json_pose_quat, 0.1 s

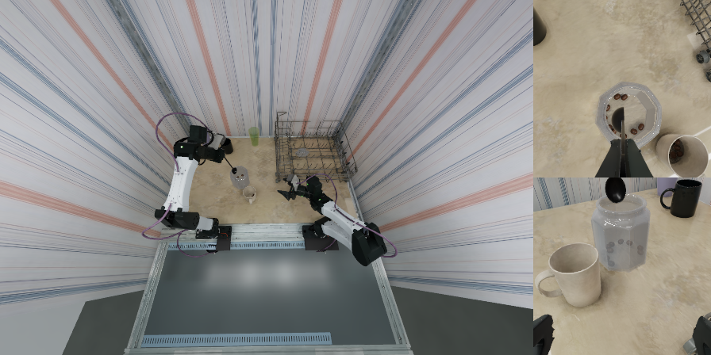R 220 -87 178, 42 86 -28, 90 -44 -1, 80. L 324 220 324, 52 -32 -80, -40 -91 11, 3. Camera -167 -2 954, 49 0 -87, -1 -100 -1
{"right": {"position": [0.220, -0.087, 0.178], "rotation": [0.322, -0.680, -0.419, -0.509], "gripper": 0.080}, "left": {"position": [0.324, 0.220, 0.324], "rotation": [0.115, 0.930, -0.179, 0.299], "gripper": 0.003}}

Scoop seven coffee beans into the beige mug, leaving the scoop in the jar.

{"right": {"rotation": [0.322, -0.680, -0.419, -0.508]}, "left": {"position": [0.334, 0.208, 0.297], "rotation": [0.158, 0.907, -0.280, 0.272], "gripper": 0.000}}
